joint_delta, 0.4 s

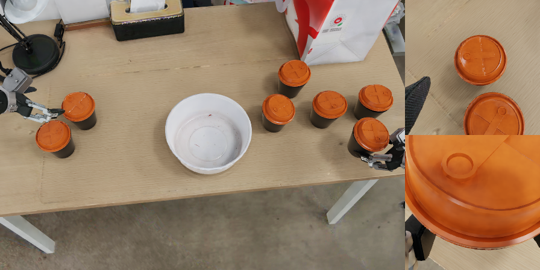R joints 15 2 -62 90 71 -20 -27, 549 -432 80, 66 38 -65, 50 -87 0, 67. L joints -44 -45 88 -43 -68 26 59, 729 362 185, 45 -45 -77, -71 -71 0, 97. Camera 175 54 1004, 44 -6 -89, -13 -99 0

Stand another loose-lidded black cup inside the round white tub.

R502500502501500499499495 L499501500499500501500496
